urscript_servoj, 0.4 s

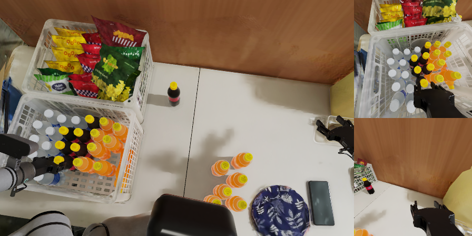R joints 6 88 -49 -82 -104 -79 129, 430 -427 265, 77 29 -57, 37 -93 3, 64. L joints 55 -38 81 121 78 39 -159, 154 436 196, 33 -6 -94, -17 -99 0, 42. Camera 127 21 1008, 30 5 -95, 18 -98 0
servoj([0.1122, 1.5437, -0.8496, -1.4254, -1.8112, -1.3806, 2.2442]) # right
rq_move(0) # right
servoj([0.9528, -0.6584, 1.4062, 2.1056, 1.3607, 0.6793, -2.7740]) # left
rq_move(89) # left

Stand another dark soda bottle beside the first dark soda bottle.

servoj([0.8688, -0.6643, 1.4986, 2.0919, 1.4338, 0.6510, -2.8286]) # left
rq_move(83) # left
